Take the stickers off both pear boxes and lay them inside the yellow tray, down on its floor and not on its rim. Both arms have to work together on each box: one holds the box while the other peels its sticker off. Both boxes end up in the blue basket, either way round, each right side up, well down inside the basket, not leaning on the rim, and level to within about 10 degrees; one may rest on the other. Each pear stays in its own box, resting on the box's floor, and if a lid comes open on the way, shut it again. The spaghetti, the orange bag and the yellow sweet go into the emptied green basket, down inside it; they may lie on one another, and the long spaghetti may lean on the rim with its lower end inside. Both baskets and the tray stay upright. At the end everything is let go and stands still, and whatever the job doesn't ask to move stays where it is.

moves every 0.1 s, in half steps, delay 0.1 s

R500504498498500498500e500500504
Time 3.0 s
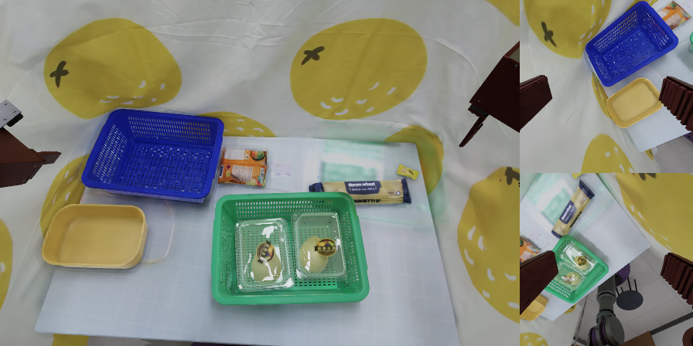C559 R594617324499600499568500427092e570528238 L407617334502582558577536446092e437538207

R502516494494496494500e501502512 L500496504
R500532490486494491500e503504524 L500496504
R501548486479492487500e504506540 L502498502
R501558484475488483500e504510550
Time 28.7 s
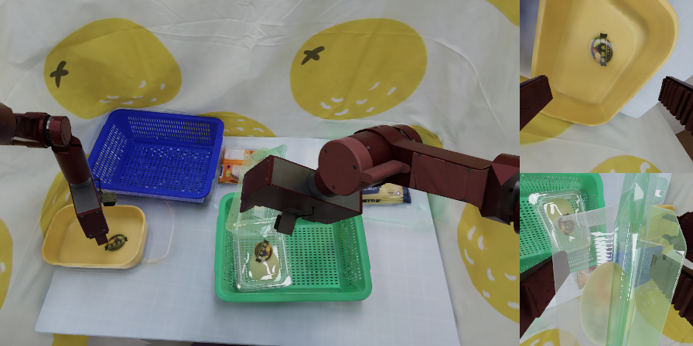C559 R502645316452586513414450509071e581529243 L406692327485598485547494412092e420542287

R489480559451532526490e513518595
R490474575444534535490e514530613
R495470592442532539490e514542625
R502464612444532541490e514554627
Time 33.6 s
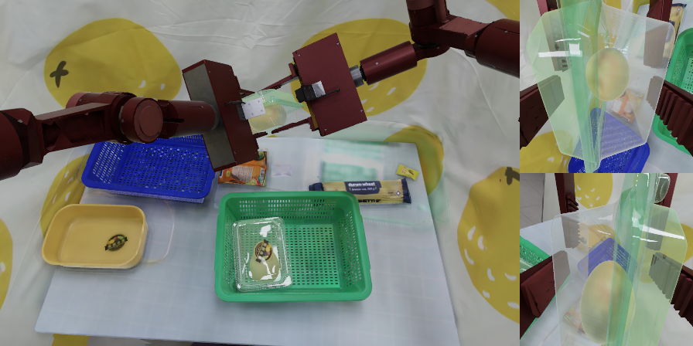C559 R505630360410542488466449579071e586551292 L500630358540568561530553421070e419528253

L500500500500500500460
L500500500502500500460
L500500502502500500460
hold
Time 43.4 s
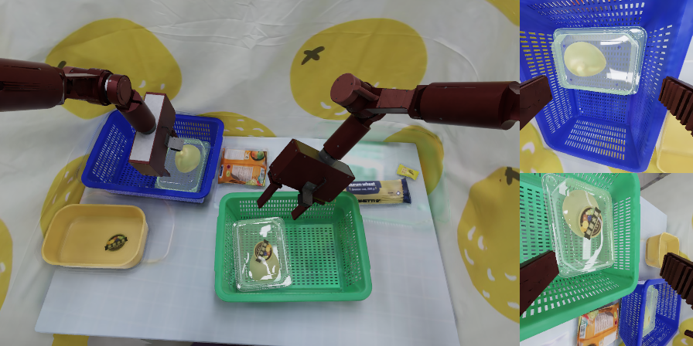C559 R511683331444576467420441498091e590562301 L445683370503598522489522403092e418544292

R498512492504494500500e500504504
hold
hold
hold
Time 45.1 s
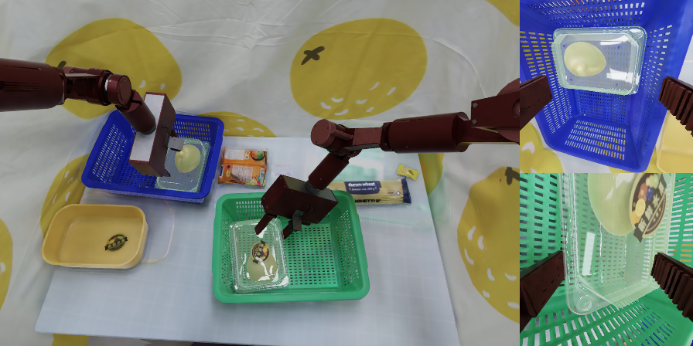C559 R508709329447578466420441491065e589579312 L445683370503598522489522403092e418544292

R500500500498502498460
R500500500498502500460
R500500500500502500460e508504502
R500500500500500500460
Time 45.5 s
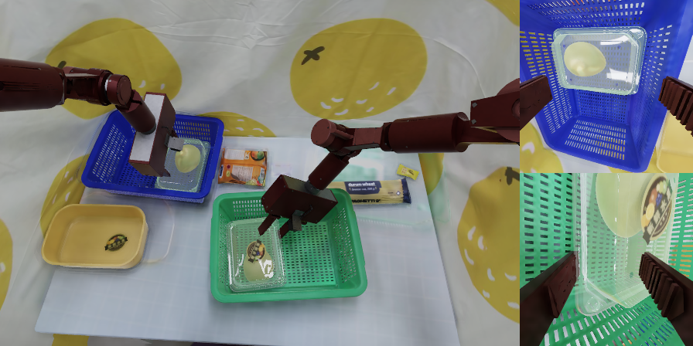C559 R508708329446577466420440491052e589579312 L445683370503598522489522403092e418544292

R500496502500502500490
R502490502
R508482502498506498490
R512478501498508498490
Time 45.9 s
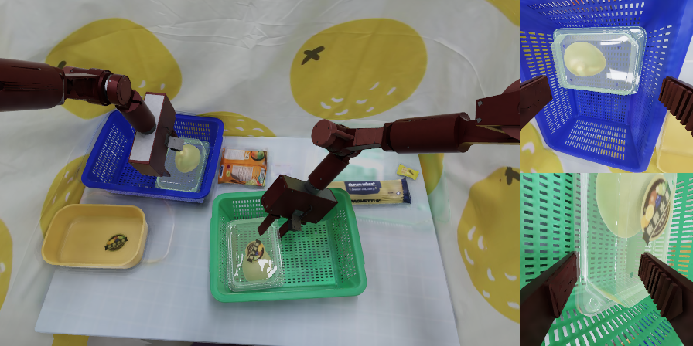C559 R508707329446577467420440492050e590578312 L445683370503598522489522403092e418544292

R516476503500508494460
R516474505501508488460e499464480
R514474503501508480460
R510474501501506476460
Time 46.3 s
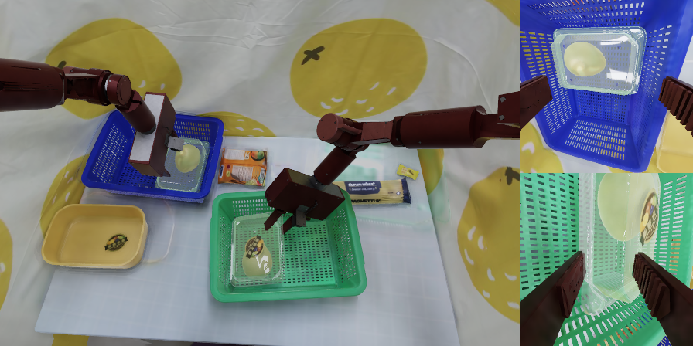C559 R511702330449580470416446498041e589572308 L445683370503598522489522403092e418544292

R506482502501504474461
R502488502503500472461
R494490500501498476461
R488492499501498482490e472498491
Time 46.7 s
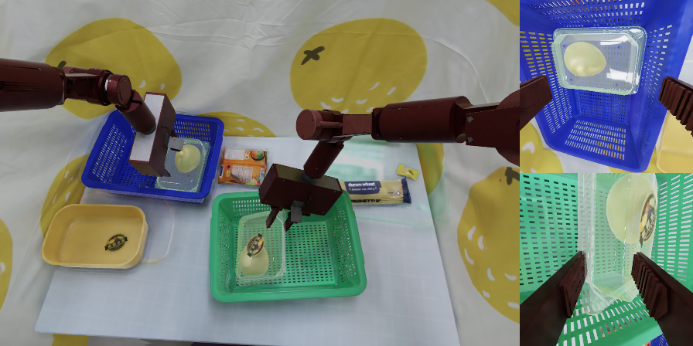C559 R511698330464589472407463500039e577564302 L445683370503598522489522403092e418544292

R492498498501500490490e498504502
hold
hold
hold
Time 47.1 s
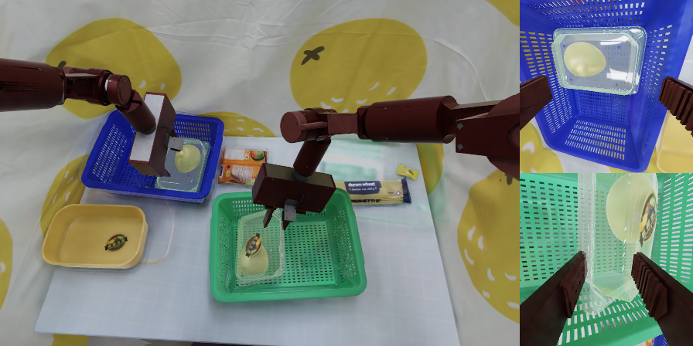C559 R510697330470591472405469499039e574563301 L445683370503598522489522403092e418544292

R490490500500498504516
R478480499498500508516
R468476500499500512512
R464478500501500516500e545510514
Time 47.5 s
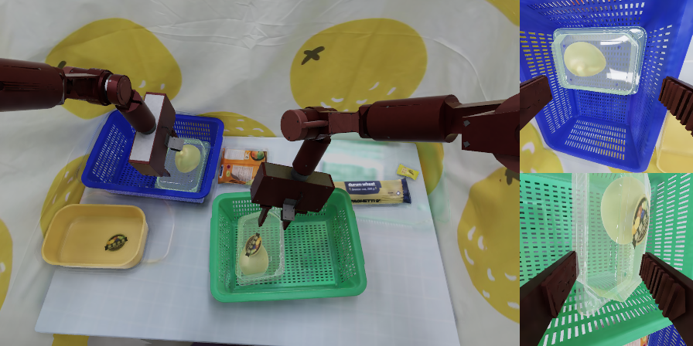C559 R508696330468590472406466499054e576564301 L445683370503598522489522403092e418544292

R460480500501500518500e551518519
R456480498499500518500
R466488500499500514500
R472492499499500510500
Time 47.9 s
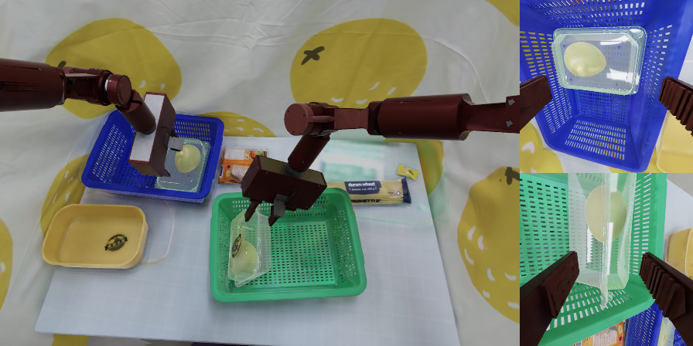C559 R500691330457586472411454498054e583566304 L445683370503598522489522403092e418544292

R484496499500500504507
R496500500500500500507
Re508504504
Re510504503
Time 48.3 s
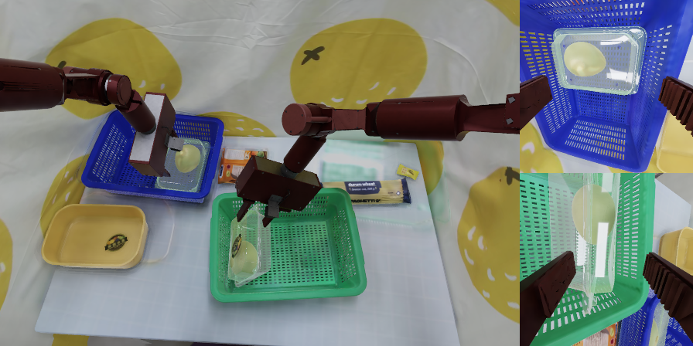C559 R497690330454584472412452498060e584567305 L445683370503598522489522403092e418544292

hold
hold
R514502499500502498518
R528506499500502494518
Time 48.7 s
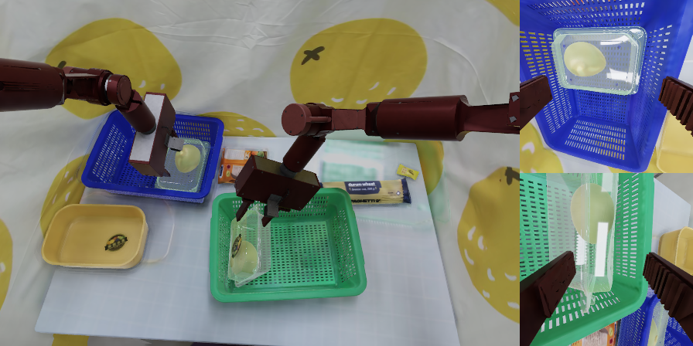C559 R497691330454584472413452499067e584568305 L445683370503598522489522403092e418544292

R534506500500500492518
R532506500500500494514
R518504499e514500501
R504500500
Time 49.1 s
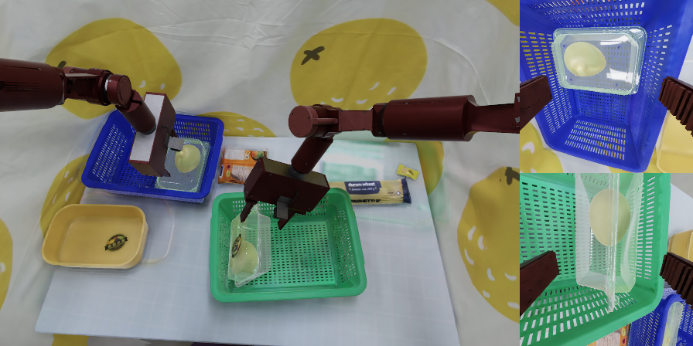C559 R504692330458586472410456499091e586567304 L445683370503598522489522403092e418544292

hold
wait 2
R496506500
R490510500
R484522499
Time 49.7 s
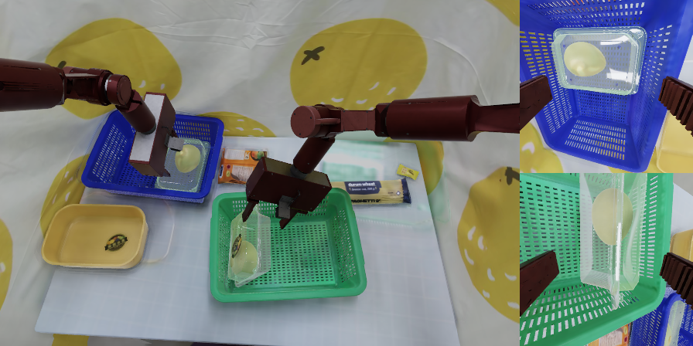C559 R503692330458586472410456499091e586567305 L445683370503598522489522403092e418544292

R480532499
R478540499
R480544499e493540522
R488534499e503534520
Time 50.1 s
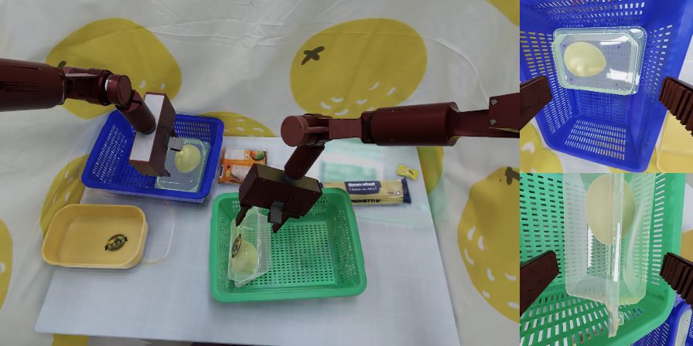C559 R499699329458586471410456499091e583572307 L445683370503598522489522403092e418544292

R492522498
R496510500500500500460
R500504500500500500460
R500500500500500500460
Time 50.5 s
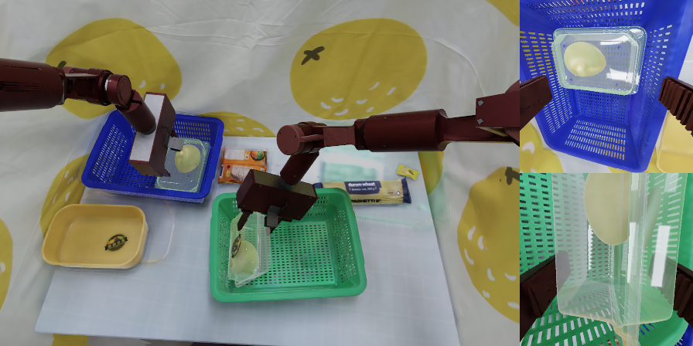C559 R497703329458586471410456499065e583576310 L445683370503598522489522403092e418544292

R500500500500500500460
R500500500500500500460
R500500500500500500460
hold
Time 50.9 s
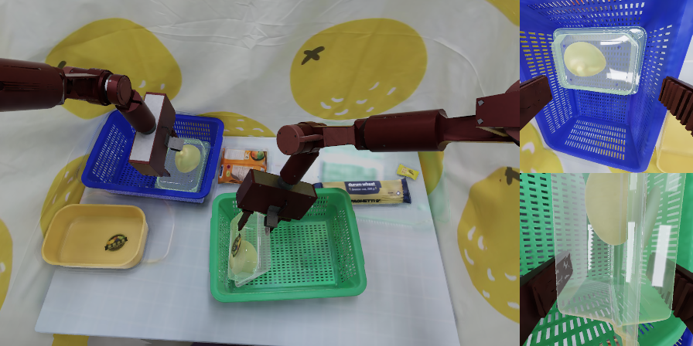C559 R497703329458586471410456499065e583575310 L445683370503598522489522403092e418544292

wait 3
R500484500
R502468502
R504432502
R506402502
R506388502
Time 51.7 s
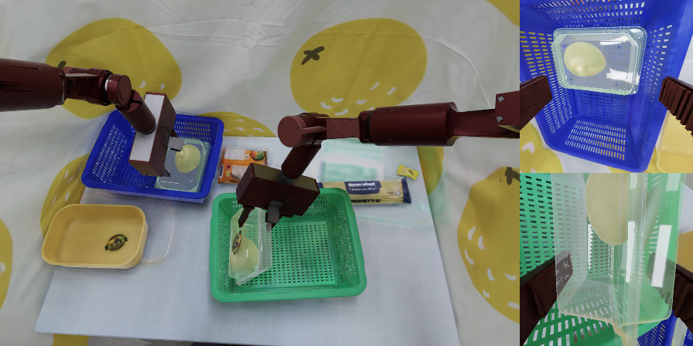C559 R498694329458586471410456499065e585570307 L445683370503598522489522403092e418544292

R506388502
R504418502e527468475
R502450502e521484487
R500478502
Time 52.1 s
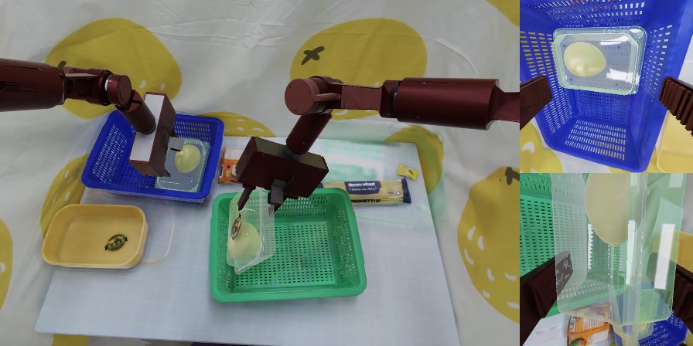C559 R499674330458586471410456499065e589561300 L445683370503598522489522403092e418544292

R502494502
hold
hold
R502498504e498498498
R509488520502498502490e496494496
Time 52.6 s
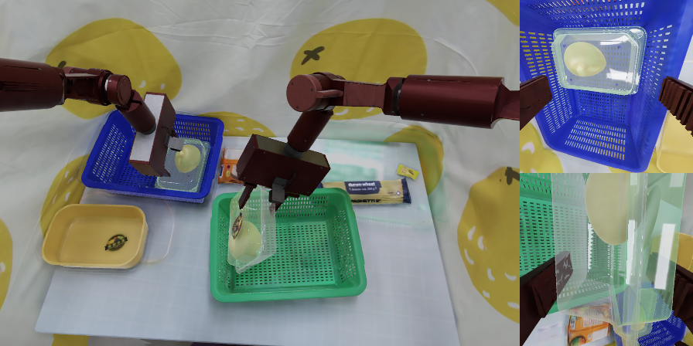C559 R500673330458586471410456499065e590560299 L445683370503598522489522403092e418544292

R518474537504494506490e494490492
R525460553504492510490e494488490
R527444565507492514490e491484488
R526428571511490519490e489482485
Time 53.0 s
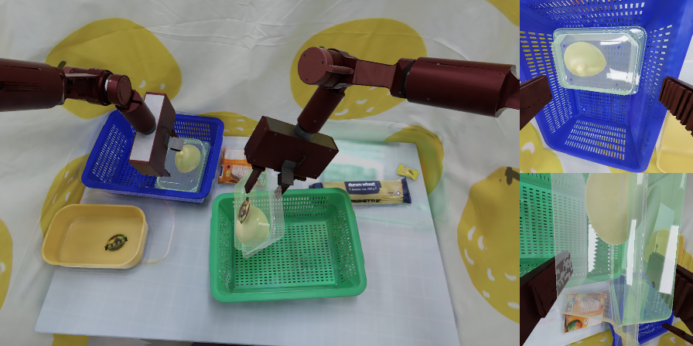C559 R504666338455584472413451493065e589558298 L445683370503598522489522403092e418544292

R524414573515488521490e489480483
R519408569517486521490e487482485
R515410561519484521490e489484487
R512418549521486519490e491486486
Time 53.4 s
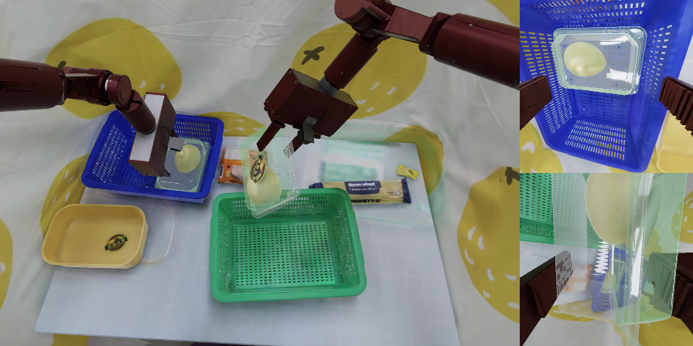C559 R509648353444579476424439477065e587554295 L445683370503598522489522403092e418544292

R508434536517490515490e493488488
R503458520510494507490e496494494
R500484506e498498498
hold
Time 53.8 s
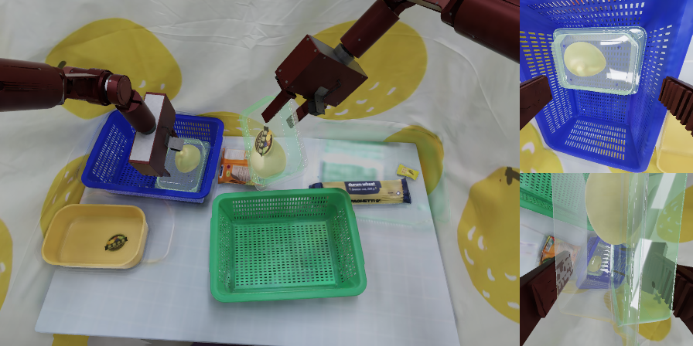C559 R510636360439576480431436466065e586552292 L445683370503598522489522403092e418544292

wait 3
L500496500e502498496
L506488498502504500500e501494490
L512478497502510500500e501490484
L518466497502516498500e499486478
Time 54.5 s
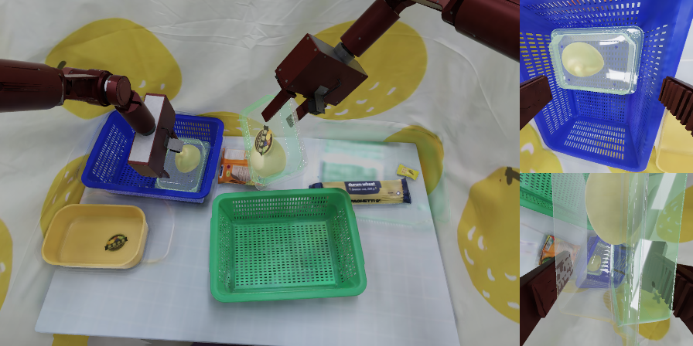C559 R510636360439576480431436465065e586552292 L445682369503598521486522403092e418544291

L524456497502518496500e499482472
L530446495504522496500e498478466
L536436492504526494500e498476460
L542428490506530494500e498474454
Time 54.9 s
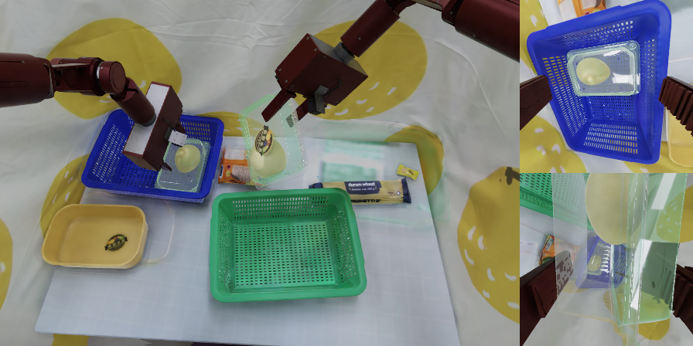C559 R510636360439576480431436465065e586552292 L451672368509597522472524407092e417540285

L545422488508532494500e498474450
L547416484510536492500e497474446
L553412479509538490500e497474442
L555408477511540489500e497476440
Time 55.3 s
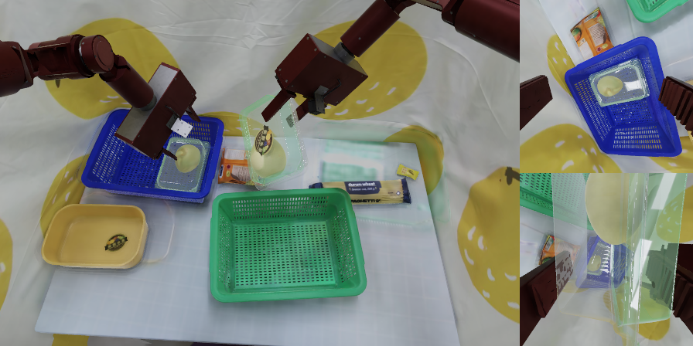C559 R510636360439576480431436465065e586552292 L461656365521595524450531419092e417534274

L557408473516542491500e497478438
L557406469518540491500e497480436
L556406467517540489500e497482438
L554404467519540489500e497484438
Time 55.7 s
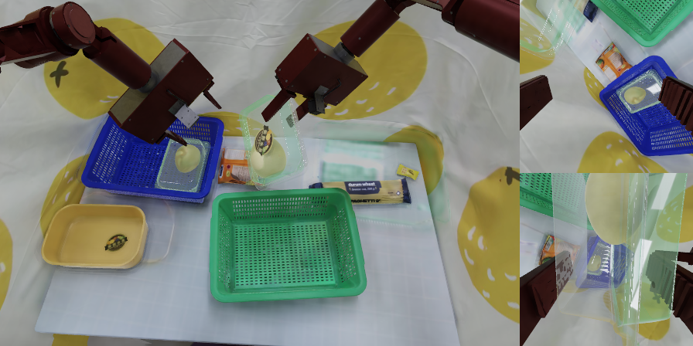C559 R510636360439576480431436465065e586552292 L475633358538589525429545447092e416529260

L552410463522540491500e497488440
L550412461524538491500e495490440
L546416462522536491500e495492446
L542424462522532491500e498494450
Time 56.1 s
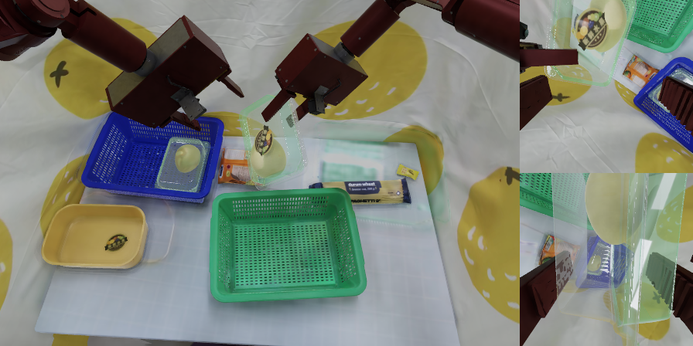C559 R510636360439576480431436465065e586552292 L484617351550583526421555474092e416527249

L536432466520528493500e498496456
L531444470516524495500e498498464
L525452475514520495500e499498470
L515468481512514495500e499500476
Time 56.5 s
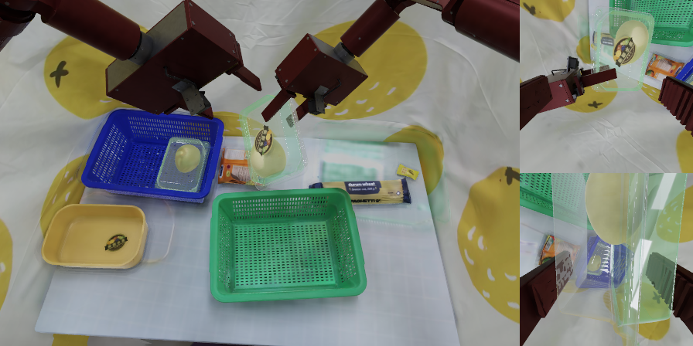C559 R510636360439576480431436465065e586552292 L492604344559577526421561498092e415526241

L509482490508508498500e499500486
L504492496e500500496
hold
hold
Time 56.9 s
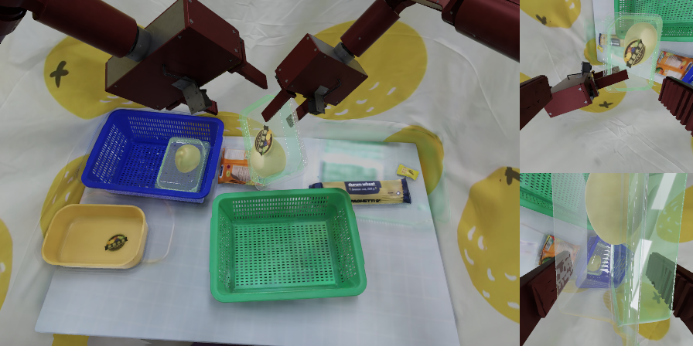C559 R510636360439576480431436465065e586552292 L494600342561575526422562505092e415526238

hold
hold
L500522500500500500466
L500544500500500500466
L500586498498500500487
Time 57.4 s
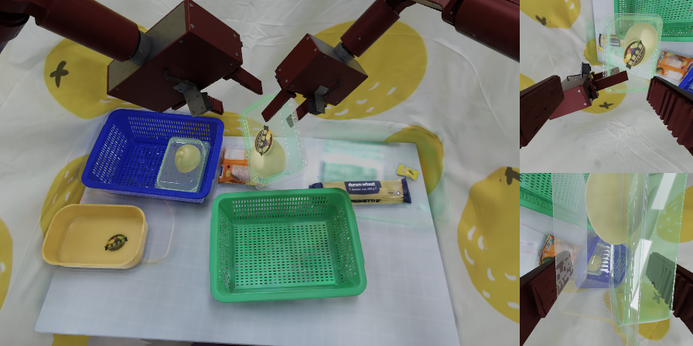C559 R510636360439576480431436465065e586552292 L494603342561574526422562506065e415526239

L500622500
L500596500
L500560500
L500530500
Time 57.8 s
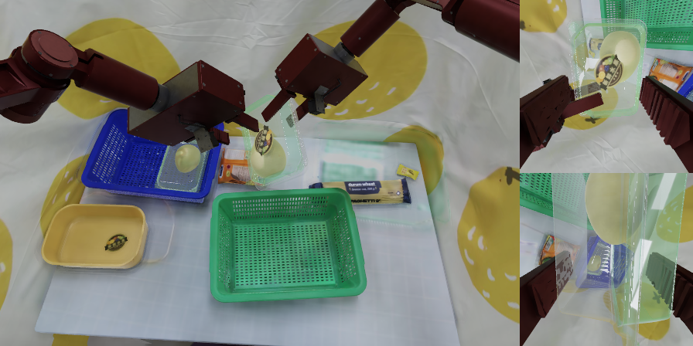C559 R510636360439576480431436465065e586552292 L494623341561575525422562506058e414526247

L500508498
hold
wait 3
L506506506
L512512509502502500500
